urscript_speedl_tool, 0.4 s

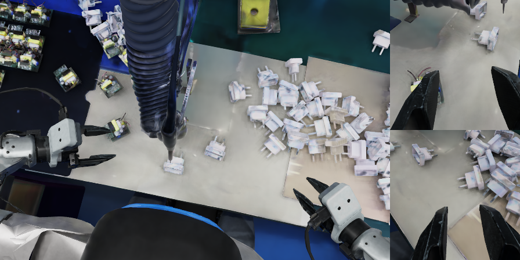R 206 625 20, -48 58 66, 81 0 59, 28. L -175 648 107, 88 45 16, 23 -10 -97, 47. Camera 718, 0 98 21, 100 0 0

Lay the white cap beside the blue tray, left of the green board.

speedl(in_tool([0.000, 0.000, 0.000, 0.00, 0.00, 0.00]), a=5) # right
rq_move(169) # right
speedl(in_tool([0.000, 0.070, 0.067, -0.24, 0.20, 0.14]), a=5) # left
rq_move(149) # left
